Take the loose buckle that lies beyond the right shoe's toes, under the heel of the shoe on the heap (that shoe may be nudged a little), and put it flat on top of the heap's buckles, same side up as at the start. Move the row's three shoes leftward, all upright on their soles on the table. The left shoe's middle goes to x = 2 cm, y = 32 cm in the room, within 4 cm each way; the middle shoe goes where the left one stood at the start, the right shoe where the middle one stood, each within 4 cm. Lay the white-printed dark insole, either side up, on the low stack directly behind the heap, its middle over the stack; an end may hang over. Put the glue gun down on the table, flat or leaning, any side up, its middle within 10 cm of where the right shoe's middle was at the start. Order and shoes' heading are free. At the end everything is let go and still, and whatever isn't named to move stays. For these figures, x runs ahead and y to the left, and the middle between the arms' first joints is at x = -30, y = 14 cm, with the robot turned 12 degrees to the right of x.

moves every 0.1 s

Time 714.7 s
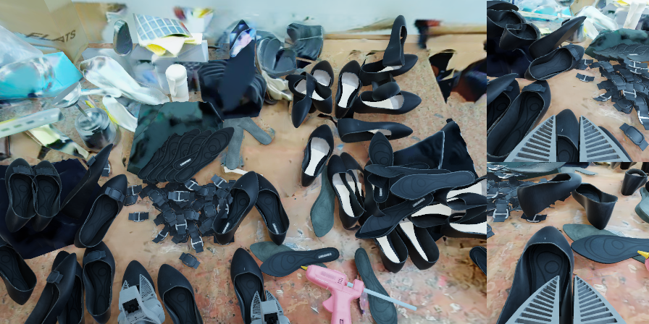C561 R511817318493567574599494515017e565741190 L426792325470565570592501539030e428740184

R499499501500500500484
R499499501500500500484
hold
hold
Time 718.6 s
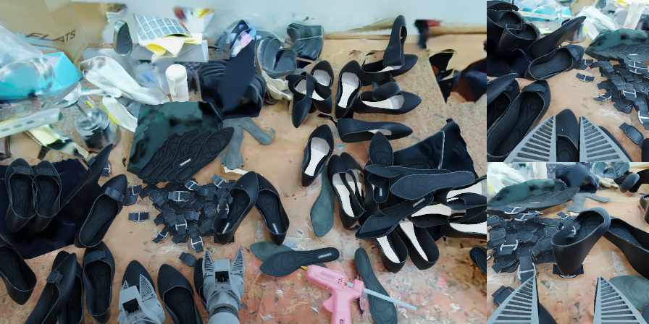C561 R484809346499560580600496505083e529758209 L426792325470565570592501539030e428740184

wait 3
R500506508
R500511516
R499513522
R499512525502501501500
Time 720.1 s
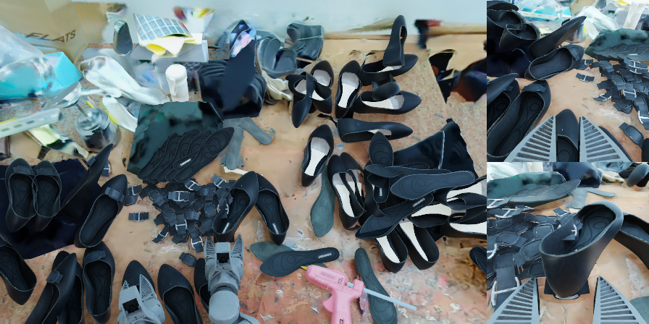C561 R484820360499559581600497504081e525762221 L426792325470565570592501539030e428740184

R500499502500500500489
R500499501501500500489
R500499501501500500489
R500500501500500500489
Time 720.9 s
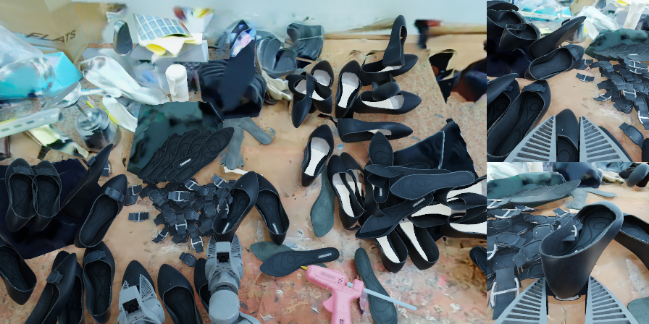C561 R484820361499559581600497504056e525762221 L426792325470565570592501539030e428740184

R500498490500500500495
R501496479500500500495
R499492471500499500505
R499489470499498500500
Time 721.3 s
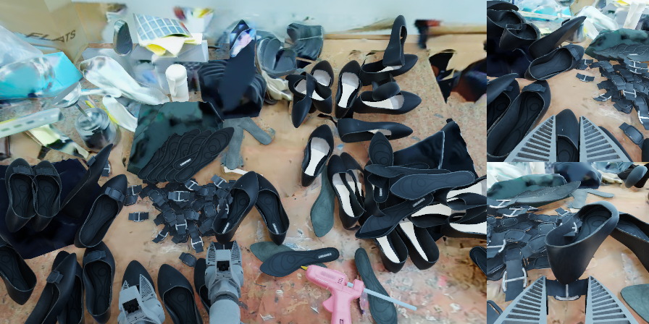C561 R483817354497559581600497505056e528760216 L426792325470565570592501539030e428740184

R492473478497491499500
R485458486496484498500
R477448497495479499500
R476445506495477499500
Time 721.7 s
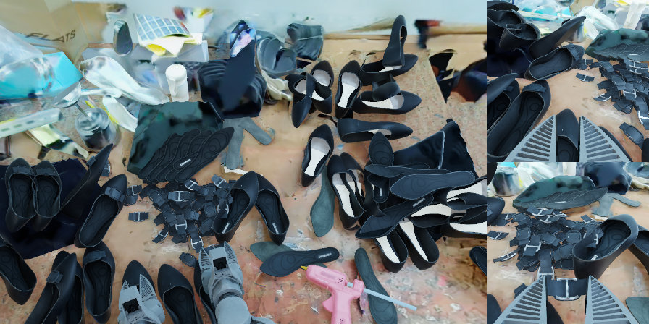C561 R476802348479565573596498528056e530762222 L426792325470565570592501539030e428740184

R478461533499487499500
R479478556502495498500e492509579
R480492568503500498500
R478500566503501500500
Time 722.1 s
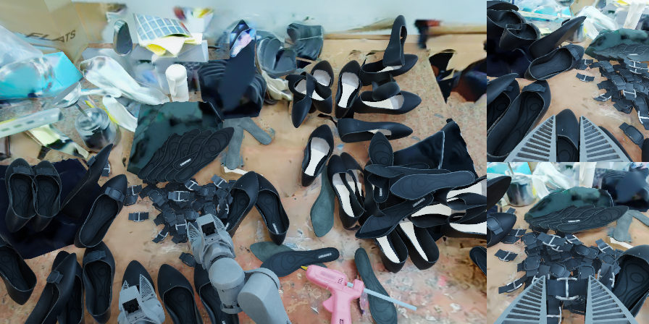C561 R467796368475565571593497536055e528766249 L426792325470565570592501539030e428740184

R480507558503500501500
R483512550
R492522537
R496529526
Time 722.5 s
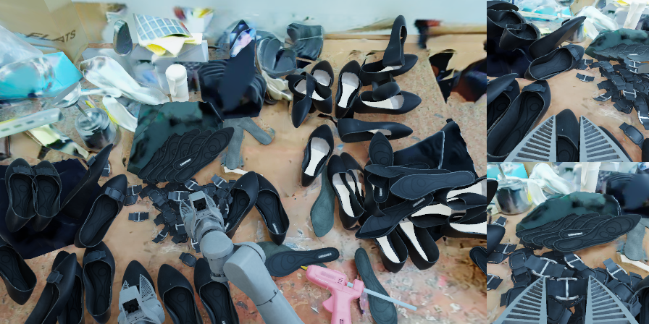C561 R461804385474564572593498536055e528764263 L426792325470565570592501539030e428740184

R500528516
R501523510
R501517505
R500515502
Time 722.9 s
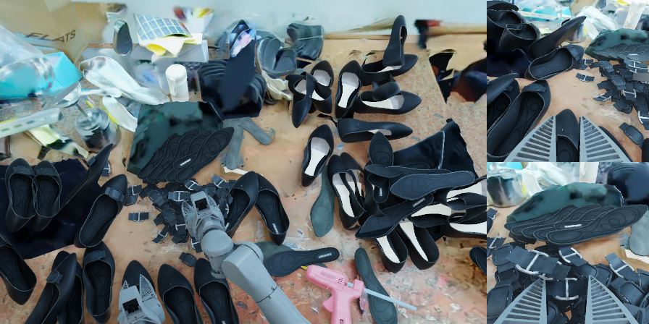C561 R461812389474564573593497535055e530764264 L426792325470565570592501539030e428740184

R500508500
R500502500
hold
hold
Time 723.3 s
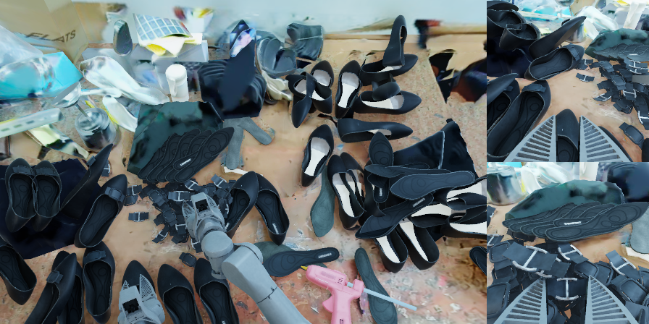C561 R462814389474564573593497535055e531764264 L426792325470565570592501539030e428740184

R499500500501500500514
R499500500501500500514
R499501498500500500510
R500501498
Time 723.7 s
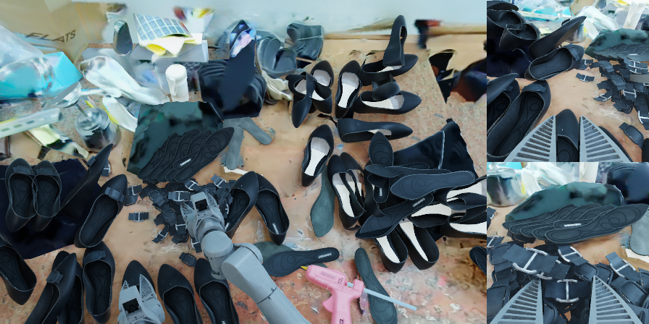C561 R461814389474563573594497535068e531765264 L426792325470565570592501539030e428740184

R501490495
R503478491
R508467488
R511462485
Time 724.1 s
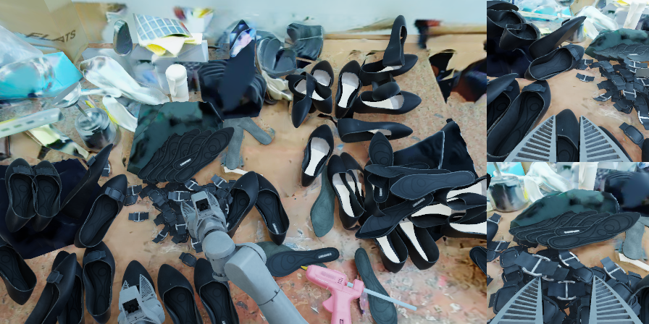C561 R463806386475563573593496535068e530765263 L426792325470565570592501539030e428740184

R526467483499492498500
R540474481497485496500
R557479483498482494500
R558480483498481494500e599481532
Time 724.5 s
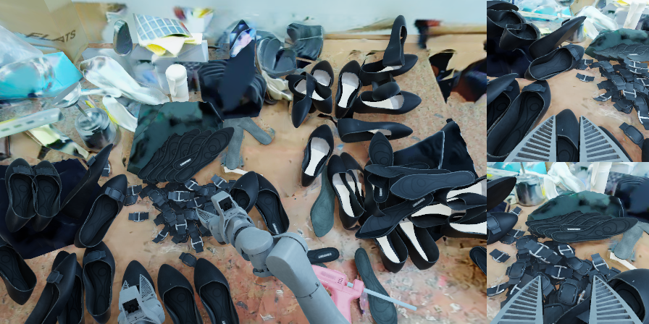C561 R478794376461567563583497556068e550762269 L426792325470565570592501539030e428740184

R568483488499482493500
R570482491500483493500
R568485488499483493500
R568489487499482493500e589422490
